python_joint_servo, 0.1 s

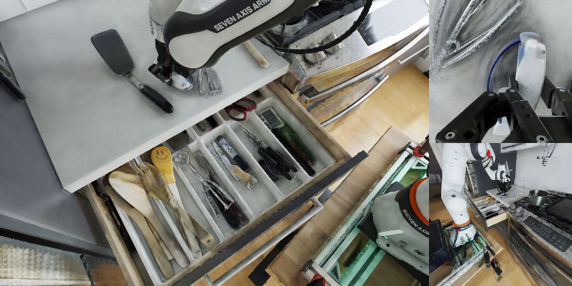R joints -1 23 19 -108 -12 139 15, 640 192 19, 14 4 -99, -14 99 2, 31. Camera 209 442 591, 33 -31 -89, -68 -73 0
arm.servo_j([-0.012, 0.407, 0.325, -1.885, -0.205, 2.431, 0.269])
arm.gripper.move(0.031)

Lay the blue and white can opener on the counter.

arm.servo_j([0.004, 0.412, 0.310, -1.878, -0.230, 2.431, 0.304])
arm.gripper.move(0.000)
